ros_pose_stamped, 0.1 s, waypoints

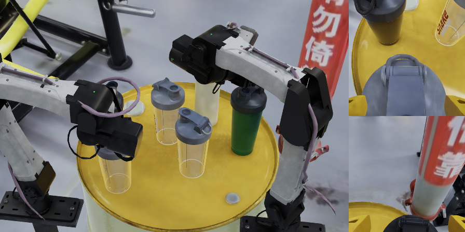R 279 -187 306, 75 -53 -40, -55 -83 7, 59. L 96 127 217, 72 1 -69, 9 -99 7, 59. Camera -702 -127 1043, 72 9 -69, 12 -99 0
right_pose: {position: {x: 0.2795, y: -0.1868, z: 0.3058}, orientation: {x: 0.807, y: -0.224, z: 0.514, w: 0.186}}
right_gripper: {position: 0.0595}
left_pose: {position: {x: 0.0964, y: 0.1266, z: 0.2173}, orientation: {x: 0.918, y: 0.055, z: 0.393, w: 0.016}}
left_gripper: {position: 0.0593}

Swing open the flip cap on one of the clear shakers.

right_pose: {position: {x: 0.2799, y: -0.1861, z: 0.3059}, orientation: {x: 0.805, y: -0.226, z: 0.517, w: 0.182}}
right_gripper: {position: 0.0602}
left_pose: {position: {x: 0.1033, y: 0.1255, z: 0.2091}, orientation: {x: 0.915, y: 0.044, z: 0.400, w: -0.009}}
left_gripper: {position: 0.0603}
